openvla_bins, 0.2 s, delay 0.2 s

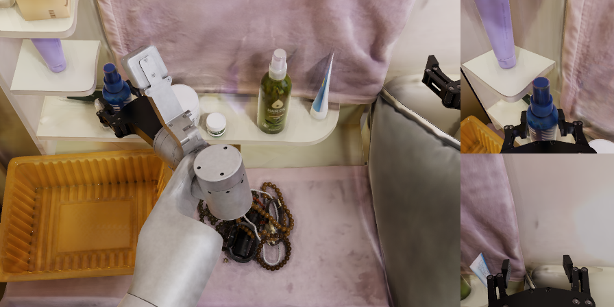R 291 -110 711, -11 -71 69, 99 -10 5, 71. L -166 -84 862, -63 -48 62, 75 -57 32, 41. Camera 894, 0 -49 -87

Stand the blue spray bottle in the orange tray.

128 128 128 128 128 128 255 128 128 128 128 128 128 0
